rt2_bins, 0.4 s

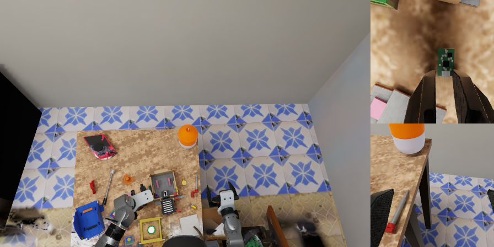R 294 -142 123, 93 15 -33, 16 -99 -2, 82. L 245 177 12, 11 -24 -96, -92 -39 -1, 13. Camera 73 13 1146, 44 -3 -90, -3 -100 2

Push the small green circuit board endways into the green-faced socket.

0 111 146 141 166 178 146 200 128 129 137 128 128 128 255
